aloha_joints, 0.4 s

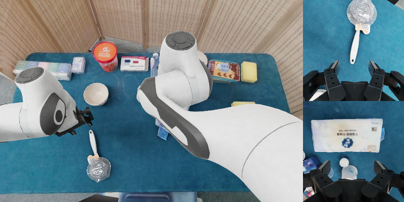R joints 7 13 18 -118 -5 131 94, 531 -8 188, 0 1 -100, -93 37 1, 85. L joints -7 -7 19 -151 -2 133 111, 366 315 132, -19 -11 -98, -61 79 3, 58. Camera 243 21 854, 36 4 -93, 13 -99 1
[-0.113, -0.117, 0.332, -2.633, -0.041, 2.316, 1.940, 0.68, 0.120, 0.231, 0.316, -2.059, -0.080, 2.279, 1.647, 1.00]

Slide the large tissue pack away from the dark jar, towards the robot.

[-0.127, -0.005, 0.334, -2.611, -0.101, 2.361, 2.102, 0.68, 0.150, 0.370, 0.302, -1.984, -0.150, 2.329, 1.712, 1.00]
